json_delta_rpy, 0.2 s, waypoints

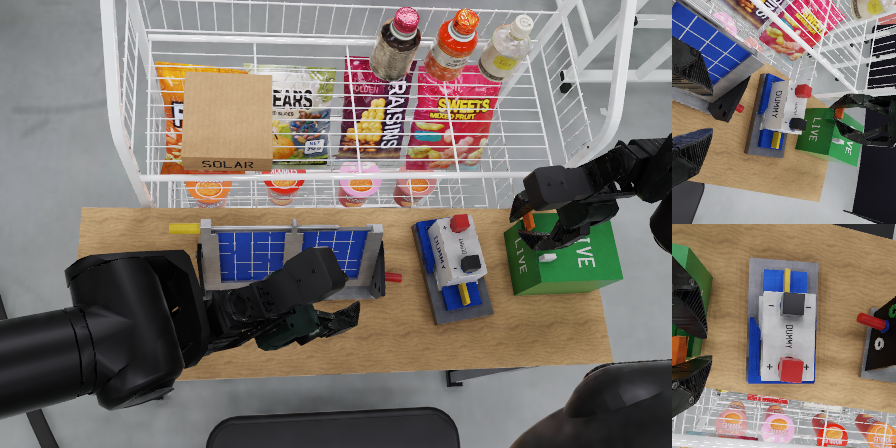R 407 -224 21, -4 22 -98, 99 17 0, 30. L 295 68 78, 27 -70 -67, -93 -36 1, 32. Camera 133 204 854, 31 -15 -94, -5 -99 14

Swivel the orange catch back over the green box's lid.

{"right": {"position": {"x": 4.3, "y": -16.0, "z": -0.7}, "rotation": {"roll": 0.7, "pitch": 0.3, "yaw": -1.3}}, "left": {"position": {"x": 0.4, "y": 0.7, "z": 0.1}, "rotation": {"roll": 0.4, "pitch": -0.1, "yaw": -0.4}, "grip": 0.35}}
